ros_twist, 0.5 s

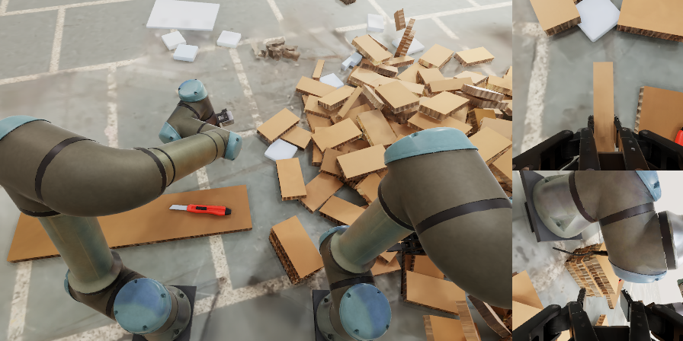R 188 -384 217, -1 89 -46, 22 45 87, 48. L 549 144 147, 5 -16 -99, -94 -34 1, 26. Camera -82 3 1031, 52 0 -85, 3 -100 1

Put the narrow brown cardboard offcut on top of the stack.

right_twist: {linear: {x: -0.093, y: -0.220, z: 0.070}, angular: {x: -0.01, y: -0.01, z: -0.91}}
right_gripper: {position: 0.048}
left_twist: {linear: {x: -0.195, y: -0.156, z: 0.099}, angular: {x: 0.00, y: -0.01, z: -0.81}}
left_gripper: {position: 0.000}
